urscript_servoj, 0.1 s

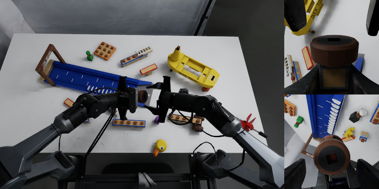R joints 52 71 -50 40 34 96, 235 -41 242, 36 70 -62, -91 13 -39, 64. L joints -47 77 -56 -19 28 71, 253 13 209, 42 -60 -68, -85 1 -53, 31. Camera -6 2 851, 38 -2 -92, -1 -100 2
servoj([0.8997, 1.2433, -0.8668, 0.7067, 0.5919, 1.6720]) # right
rq_move(90) # right
servoj([-0.8154, 1.3525, -0.9754, -0.3277, 0.4912, 1.2319]) # left
rq_move(176) # left

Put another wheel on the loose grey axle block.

servoj([0.8344, 1.1859, -0.8692, 0.6569, 0.6851, 1.5728]) # right
rq_move(88) # right
servoj([-0.8159, 1.3525, -0.9762, -0.3271, 0.4921, 1.2308]) # left
rq_move(255) # left
